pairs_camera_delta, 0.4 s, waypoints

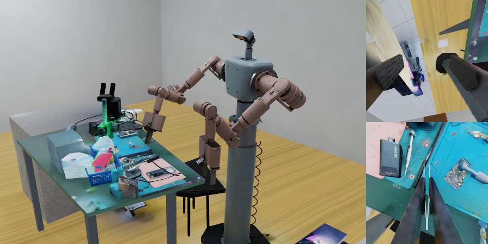R -221 124 1993, -27 96 -4, -80 -21 56, 5. L 119 256 1497, 0 94 35, -34 -33 88, 82. Camera 873, 0 -94 -34

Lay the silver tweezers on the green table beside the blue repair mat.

R: position x=+33 y=+14 z=+78 rotation rx=+0.3 ry=-17.4 rz=-6.7 grip=-5 | L: position x=+0 y=+0 z=+0
